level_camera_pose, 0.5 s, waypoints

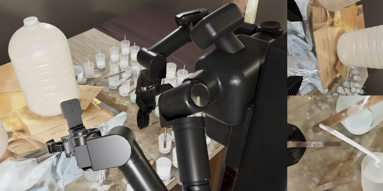R -8 1100 1178, -13 99 -6, 47 1 -88, 10. L -228 798 799, -33 57 75, 92 0 40, 105. Camera 1114, 0 62 79, 100 0 0
R498775544487599494547501412010 L443699450467557575592500540105

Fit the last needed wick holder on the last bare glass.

R503741546485598491556500417007
